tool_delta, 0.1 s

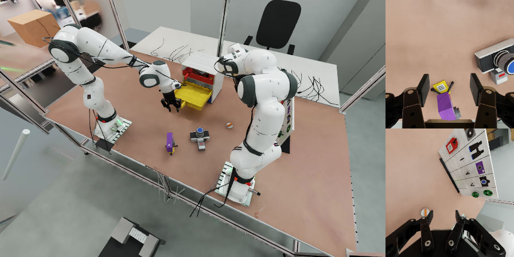R 371 797 849, 37 83 -41, 43 -55 -72, 66. L -132 858 783, 16 98 -14, 96 -19 -20, 57. Camera 1069, 0 81 59, 100 0 0

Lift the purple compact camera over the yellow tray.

R452505493500493487496 L476497502499487493506
